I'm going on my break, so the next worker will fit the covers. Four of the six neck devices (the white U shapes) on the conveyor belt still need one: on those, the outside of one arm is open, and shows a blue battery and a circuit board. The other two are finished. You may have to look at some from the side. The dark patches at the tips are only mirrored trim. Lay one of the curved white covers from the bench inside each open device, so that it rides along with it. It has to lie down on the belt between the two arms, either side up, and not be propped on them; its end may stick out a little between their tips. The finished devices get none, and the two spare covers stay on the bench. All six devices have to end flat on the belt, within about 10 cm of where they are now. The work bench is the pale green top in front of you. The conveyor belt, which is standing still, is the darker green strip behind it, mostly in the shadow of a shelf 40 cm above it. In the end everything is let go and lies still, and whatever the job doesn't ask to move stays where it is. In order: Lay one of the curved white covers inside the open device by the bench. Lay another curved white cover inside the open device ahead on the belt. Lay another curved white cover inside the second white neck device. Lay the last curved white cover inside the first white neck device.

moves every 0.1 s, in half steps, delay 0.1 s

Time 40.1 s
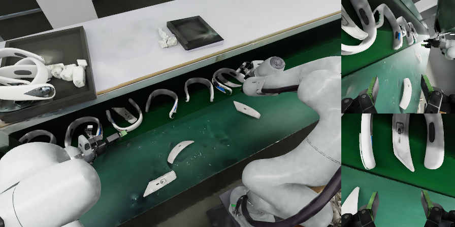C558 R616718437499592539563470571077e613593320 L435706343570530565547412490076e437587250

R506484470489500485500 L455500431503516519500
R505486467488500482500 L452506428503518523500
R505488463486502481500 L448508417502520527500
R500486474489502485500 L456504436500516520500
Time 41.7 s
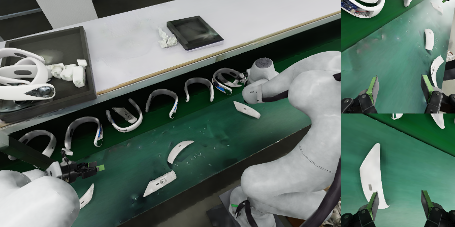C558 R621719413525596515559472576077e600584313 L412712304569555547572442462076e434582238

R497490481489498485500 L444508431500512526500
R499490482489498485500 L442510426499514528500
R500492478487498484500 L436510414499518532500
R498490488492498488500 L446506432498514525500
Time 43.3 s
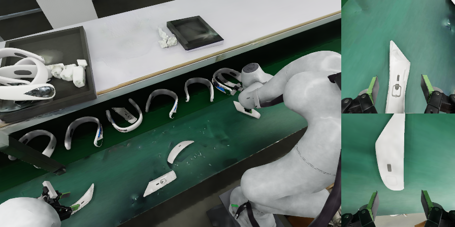C558 R623723398540592499557476578077e596583312 L387721266549580536576482437076e433579227

R498494506498496490500 L451510442498510521500
R497494507498496490500 L456508449497508516500
R496492509497496492500 L464502463496506514500
R495492511497496492500 L466502466495506511500
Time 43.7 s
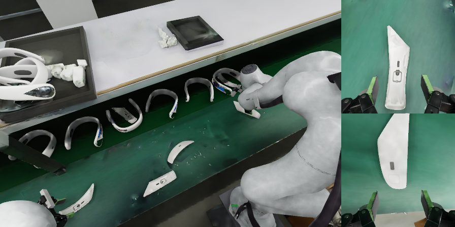C558 R623723396542591498557476578077e595583312 L383723260544582536574490433076e432578226

R495492513499496493500 L466502468495504511500
R496492514499496493500 L466502466495504511500
R496492514498496495500 L468502469493504510500
R496492514498496495500 L469502470494504508500
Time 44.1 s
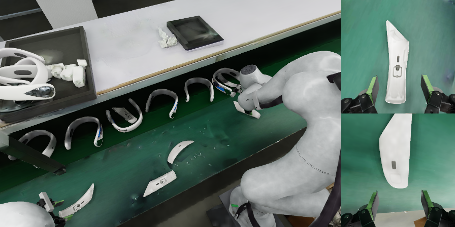C558 R623724395543590497557476579077e595583312 L381724258542584536573493432076e432578226

R496492514497496492500 L468502469494504508500
R495494513497496492500 L468502469494504508500
R495494513497496492500 L468502469494504508500
R494494515499496493500 L470502472494502508500
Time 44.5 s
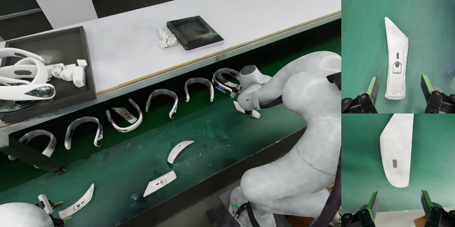C558 R624724394543590496557476579077e595583312 L380724256541584536572495431076e432578225

R495494517498496495500 L473502476492502508500
R495494517500496496500 L476502479493502506500
R497494518500496496500 L476500479493502506500
R495494517500496496500 L475500481493500506500
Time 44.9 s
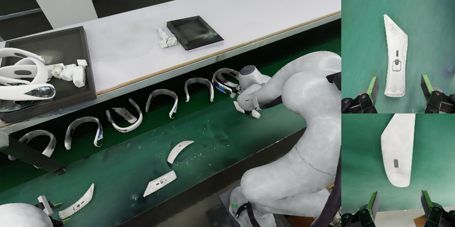C558 R623724394544590496557476579077e595583312 L379725255540585535571495430076e432578225

R495494517 L478498484494500504500
R497494516 L484496491
R500496515 L487496499
R504500510 L490496502
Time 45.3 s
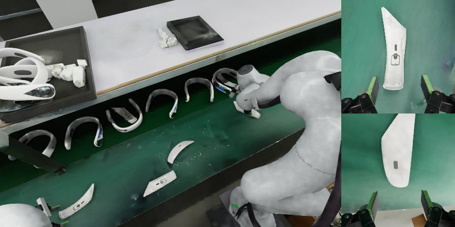C558 R622723395545589496555475580077e594583313 L378725252538586533571496429076e432578225

R504504506 L494498504
R504506502 L498498504
R500508500
R500506500 L503500503
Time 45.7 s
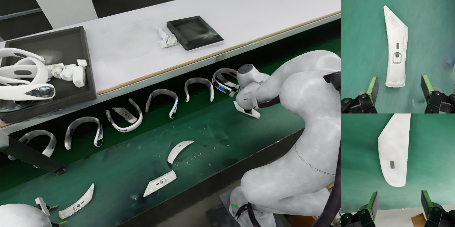C558 R623722396546589496555475580077e594583313 L376725253538587533571496430076e432578225

L503500503
L503500503
L503500503
L503500503
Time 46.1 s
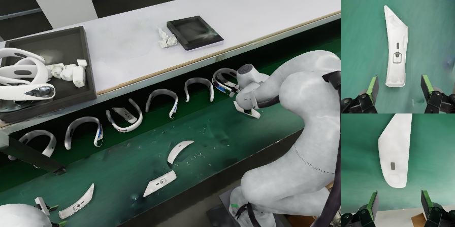C558 R623723396546589496555475580077e594584313 L376725253538587533571495430076e432578225

L503500503
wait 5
R498512499 L498514499
R500526500 L499528497
R500538500 L498538499
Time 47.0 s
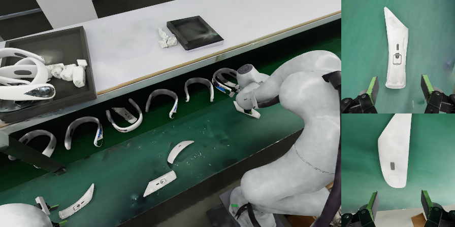C558 R623723396546589496555475580077e594584314 L377724253538587533571495430076e431579225

R497546501500502500500 L496546498
R498546504 L494550500
R500540506 L488548502
R501532509 L487544501
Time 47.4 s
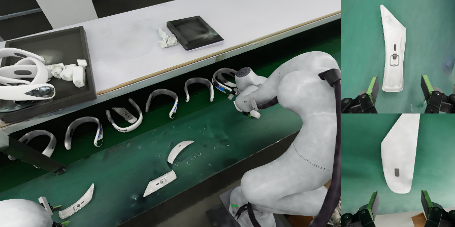C558 R623728395546589495555475580077e594586316 L378728253540586531571492430076e430580227

R501526509 L485542500505500504500
R499522508 L485536500507500505500e469518502
R498518506 L484534502507498505500e470516498
R498516506 L485530500507498505500
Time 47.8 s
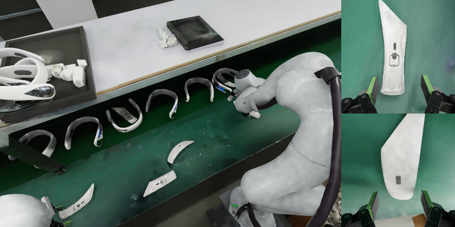C558 R623732396546589495556476580077e595588319 L378731253541586530570492429076e427581229

R498514506 L486526498504498506500
R498514506 L486526498504500506500
R498512506 L487526501504500506500
R498512506 L489526500505500504500
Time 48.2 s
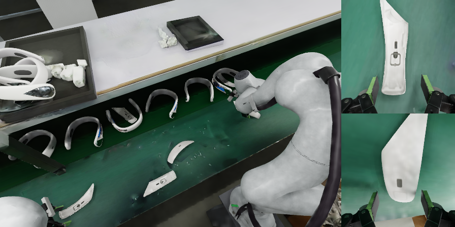C558 R623733396546589495556476580077e595588320 L378732253540586531571492430076e426582228

R498510506 L489526500505500504500
R497508507502500501476 L487524499505498504470e479510493
R497508507502500501476 L487522501505498504470e481510494
R498508506502500501478 L487520499505498504471
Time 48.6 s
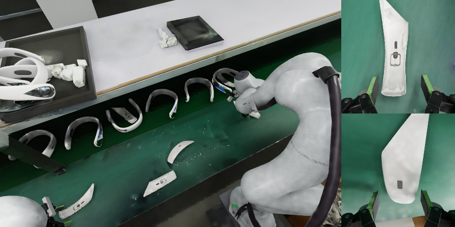C558 R623734396546589495556476579068e595589320 L378733253540586531570492430068e425582228

R498506504500500500493 L489518495504498506487
R497504501 L492516499
R497502501 L495512502
L498508504
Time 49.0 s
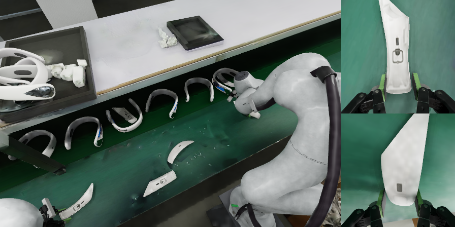C558 R623734396546589495555475580053e594589321 L376735253539587532571494430047e424583227

hold
hold
L500496500
L500496500
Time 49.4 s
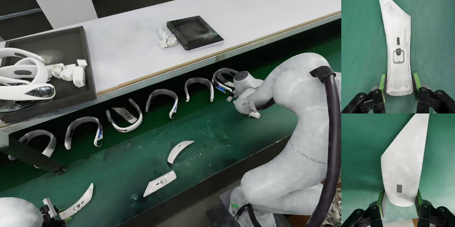C558 R623735397546589495555475580053e594589321 L376736253538587533571495430047e423584228

R500500500500500500482 L500496500500500500481
R500500500500500500482 L500496500500500500481
R500500500500500500483 L500496500500500500482
R501500498500500500494 L502496501500500500494
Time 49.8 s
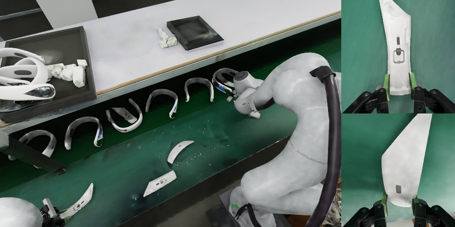C558 R623735397546589496555475580041e594589321 L376736253538587533571495430035e423584228

R501500498500500500494 L502496501500500500494
R501500498500500500494 L502496501500500500494
R498500499 L502496501
R498500499 L502496501
L502496501
L502496501
R498482499 L502478501
R498462499 L502460501
R498434499 L502432501
R499408497 L505410498
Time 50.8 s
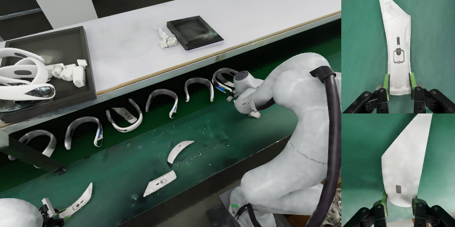C558 R623734397546589496555475579041e594589320 L375734254537587533571496430035e424583227

R498404490 L512408492
R494410484 L517416490
R491438479494498504490 L523444488495500496490
R489464474494498504490 L527470488495500496490
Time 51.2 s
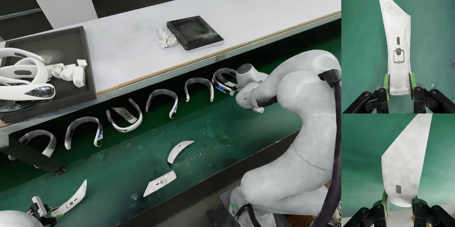C558 R624722400547588498556472578041e593585315 L373722255536586535571498430035e430578222

R489482474494498504490 L527490488493502495490
R491492475492498503490 L525498487493502495490
R490492478494498504490 L523500488493502495490
R491490481494498504490 L521498487493502495490
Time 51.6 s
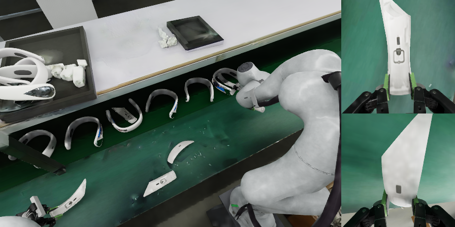C558 R624720399547588497556472578041e593583313 L374720254536586535571498430035e433577220

R492488484494498504490 L517496490493500495490
R497488488 L511494494
R501490492 L505494498
R503496497 L503496499
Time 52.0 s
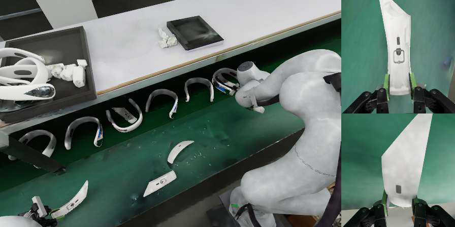C558 R622719397546589496555475579041e593582312 L376720253538587532571495430035e433577221

R503500499
R502504501
R501504503
R501504503
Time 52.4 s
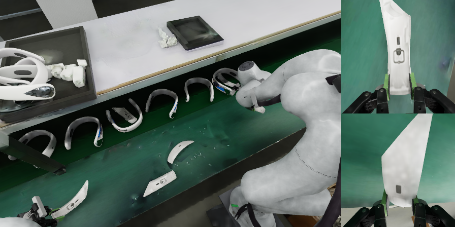C558 R623718396546589495555476580041e593582311 L377720253538587532571495430035e434576220

R500504504
R498504504
R498504504
R498504504
R500504504
R501504503
R480502500501494498490 L503500514501498503490
R457498499502486496490 L505500528503494503490
R431494495502476494490 L509500545504490506490
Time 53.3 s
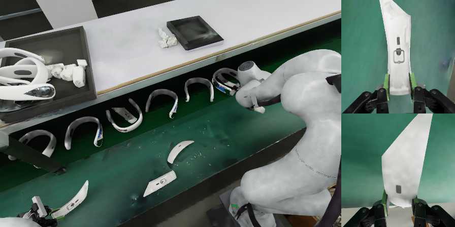C558 R622719396546589495555476580041e592582311 L377720253538586532571494430035e434576220

R412488491503468493490 L510500559507486509490
R411482489504466491490 L512500564509484510490
R412474487507464490490 L513500566508482512490
R413470485509464489490 L515498567508480512490
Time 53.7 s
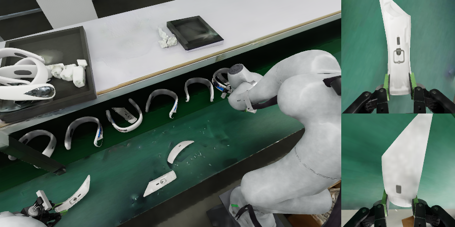C558 R609720395546589500544477587041e589581310 L378720259535587535574497433035e436576221

R413468485509464489490 L514498569508480512490
R438474487508474490490 L512498553507484509490
R436474488510474491490 L512498555507482509490
R433476489510474491490 L510498559509480510490
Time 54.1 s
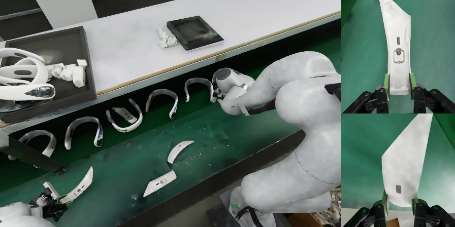C558 R596717394548587508528476593041e585579306 L381720268529587539578501438035e439575221

R420476490511470489490 L511498567508478512490
R437478491510476491490 L510498554507482509490
R432476491512476492490 L510498554505482509490
R430474490512474492490 L508496558505480509490
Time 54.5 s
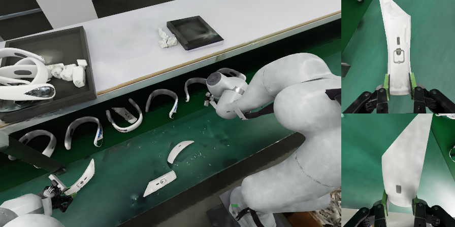C558 R584716392548586515514475596041e582578303 L382720276523587543583506444035e441575222

R420472490513470490490 L508496564506478511490
R437474491512476492490 L507496551505482509490
R432474491512474492490 L509498551503482508490
R432472491510472491490 L506496552503478508490
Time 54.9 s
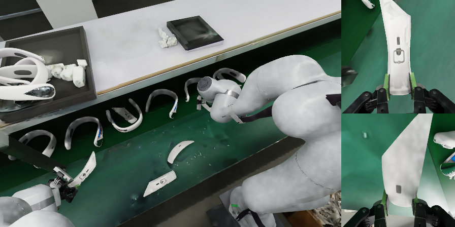C558 R573715391547585523501474597041e580577301 L384720285517587547586510450035e442574224

R421472491510470491490 L507496561504476510490
R438474493510476491490 L507498551503480508490
R436474492510474491490 L506500552501480507490
R432474495511470489490 L502500553501478507490
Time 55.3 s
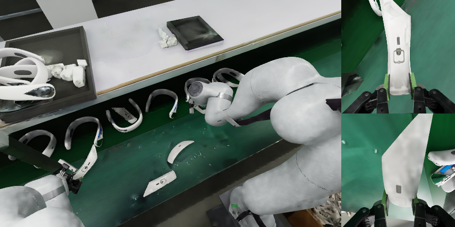C558 R561713390545584530488473595041e577576299 L385719293510587549590514458035e444574226

R422472495511466489490 L498500562503476508490
R439474496510474491490 L495502552502480505490
R435476501511472489490 L490504559502480505490
R432478508511470489490 L484508563500478504490
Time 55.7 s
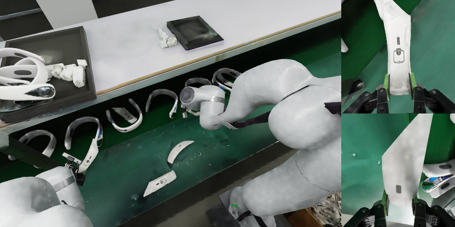C558 R550712388542583537475472593041e575576298 L387717300503586551592517466035e446575228

R417480513511466489490 L480512572500476506490
R435482514510474491490 L484518558498480504490
R429490520511472489490 L481524559498482504490
R422498526509468489490 L474528561498480504490
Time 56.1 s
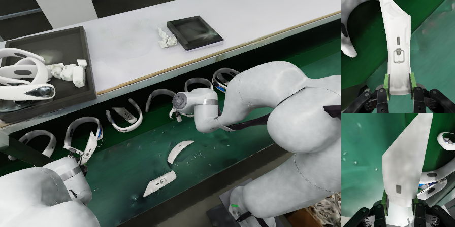C558 R539711387539581544462471588041e573576297 L386715308497585552594519473035e446575231

R407504530509464489490 L469528567498478504490
R426506527508472490490 L475528555497482503490
R422512530508474490490 L472530556497484503490
R418514535509470489490 L469530554498484504490
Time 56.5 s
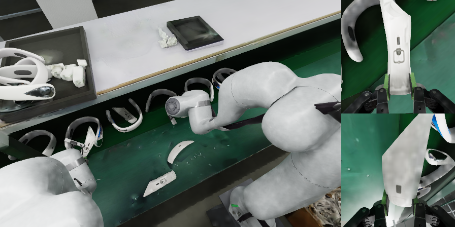C558 R529711388535578551449470581041e570578299 L384715315492585552596521480035e445577235

R406516538511466489490 L464530559498482504490
R421512534510474491490 L471530548499484502490
R418514535508472490490 L472532545497486501490
R413514537510470491490 L473532538497488501490
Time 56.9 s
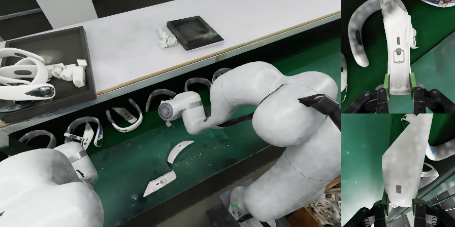C558 R518713391531576557438471573041e566581304 L380714322489584553596523485035e443579239

R401514539511466489490 L468532539497488501490
R420512531510472491490 L474530530497490501490
R415514531510472491490 L474532530497492503490
R410516534510470491490 L474532530497492503490
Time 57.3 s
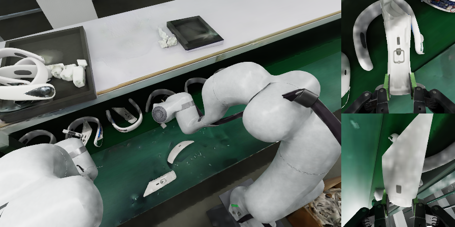C558 R507715393525574562428472563041e562585308 L377715326487584553597523488035e442581242

R399516538510466491490 L473532534497492503490
R417514532509472493490 L477532529496492500490
R415516538510470491490 L477536529496492500490
R412518543510466491490 L477538529495492502490
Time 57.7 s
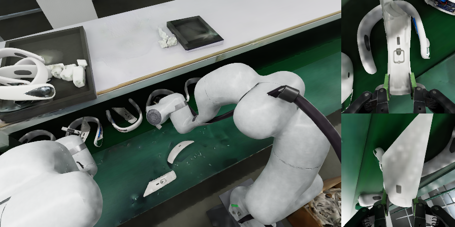C558 R496716396519572566419473552041e558589312 L375715329485583553597523490035e440582244

R409516546512464492490 L475538529495494502490
R420518566510462491490 L477546529495494502490
R434520585509458493490 L477552529495494502490
R449518591508460492490 L478554526495494502490
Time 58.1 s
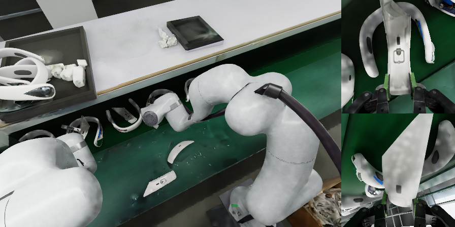C558 R485718402511569571411475538041e555593316 L373716332484583553597524491035e439584247

R469530595498464495490 L482564523496494500490
R480540594489468495490 L485570520496494500490
R485534572492474499490 L487562516496494500490
R487538551487484499490 L489564515496496500490
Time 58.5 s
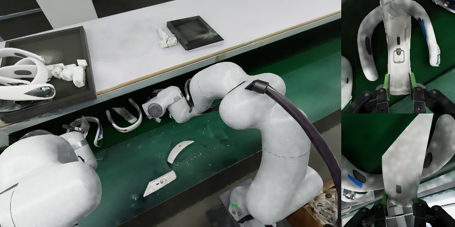C558 R482721414502571570405479524041e555599322 L372720334485584552597523492035e437587250

R486542527485490500490 L490566513
R484544513480492500490 L490566513
R482546507478494501490 L492568514
R484546506475496503490 L492566514
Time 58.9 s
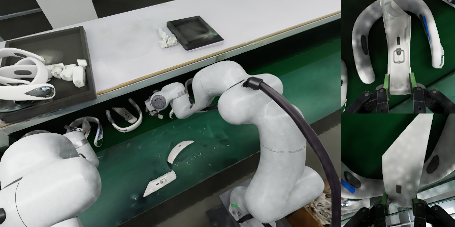C558 R483726419500577564404482522041e556603327 L371725335485584551597522492035e435590254

R485546509474496504490 L493562512
R487544510477496503490 L493558510496498500490
R487542510479496504490 L493554510
R486534507486498503490 L494546508
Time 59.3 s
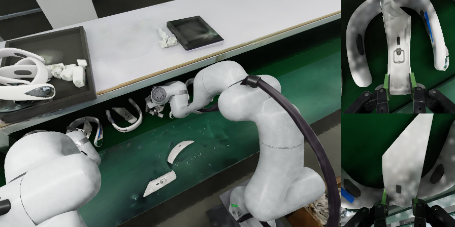C558 R483731419500584554404485524041e558607330 L371730336485585551597522492035e433593256

R485530505488498503490 L495544507
R486528503490498504490 L495544507
R486524503490498502490 L495544507
R490524504490498502490 L495546507
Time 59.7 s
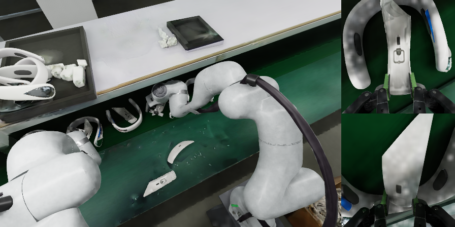C558 R482734420499588548404485525041e559610333 L371732336485585551597522492035e433595257

R490522504491498501490 L496544505
R490520502493498501490 L496544505
R490518502494498500490 L496542505
R493518501 L496540505
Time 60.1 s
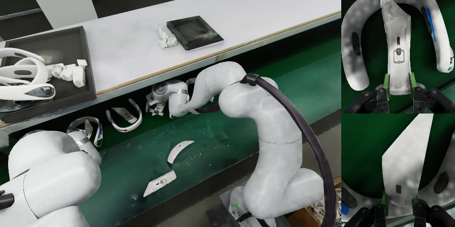C558 R482735420498589545404485525041e560612334 L371733337485585551597522492035e432596258

R493516501 L496540505
R495516502496500500490 L496538505
R493514501496500500524 L496538505497498501529
R495512502498500499524 L497536503497498501529
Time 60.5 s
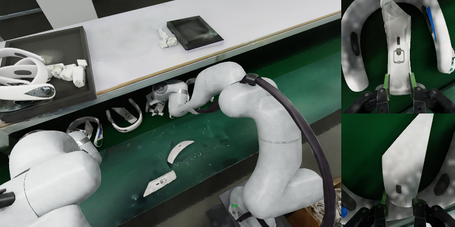C558 R482736420498590543404485525041e560613335 L370734337485585551597522492035e432596259

R495512502498498499523 L498534504497498501529
R494512500498498499514 L498534504497498501519
R496510500 L498534504497498501505
R496508500 L497532503
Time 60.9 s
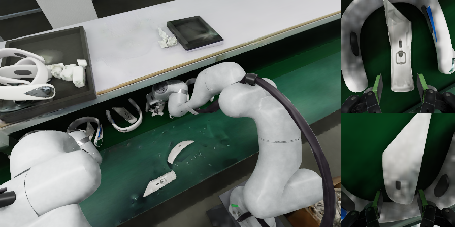C558 R481737420497591542404486525064e560614336 L370735337486585550597521492064e432597259

R499504502 L497524501
L496512500
hold
L498494499
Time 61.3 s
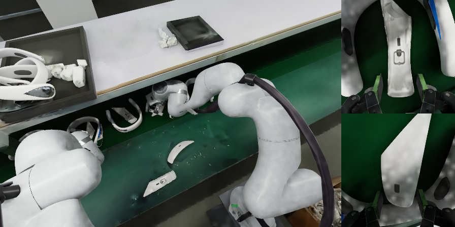C558 R481738420497591542404486524064e560615336 L370739337485586549597522492063e430600261

L500490500
L501492498
L503494497
L503494497
L503494497
L503494497
L503494497
L503494497
L503494497
L504494495
